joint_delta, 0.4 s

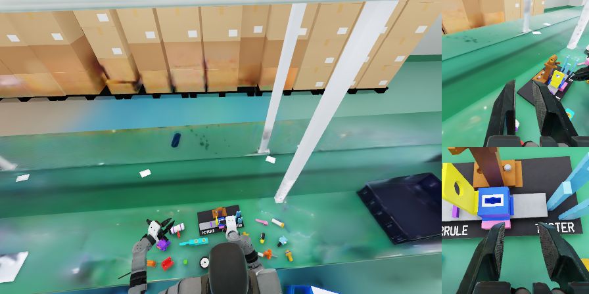R joints -22 1 17 -20 56 68 -63, 292 -31 65, 67 8 -74, 8 -100 -4, 34. L joints 16 73 27 -2 -64 9 -52, 283 254 234, 74 -63 -23, -65 -76 0, 17. Camera -47 25 1129, 66 -4 -75, -7 -100 -1

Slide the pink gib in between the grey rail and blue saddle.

R540426379409623597499499 L500500500500500500500499
